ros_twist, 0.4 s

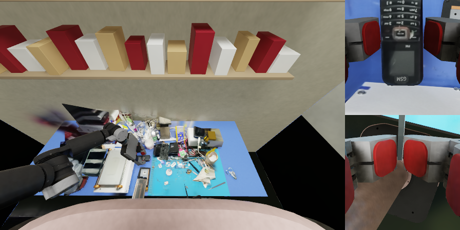R 154 -98 49, 18 23 -96, 23 -95 -19, 7. L 429 223 44, 1 -25 -97, -100 -4 0, 44. Base. Camera 79 0 943, 66 0 -75, 0 -100 0

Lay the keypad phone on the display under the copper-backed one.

right_twist: {linear: {x: -0.001, y: -0.001, z: 0.000}, angular: {x: 0.00, y: 0.00, z: 0.00}}
right_gripper: {position: 0.006}
left_twist: {linear: {x: -0.152, y: -0.036, z: 0.006}, angular: {x: 0.00, y: 0.00, z: -0.19}}
left_gripper: {position: 0.043}
cmd_vel: {linear: {x: 0.000, y: 0.000}, angular: {z: -0.002}}
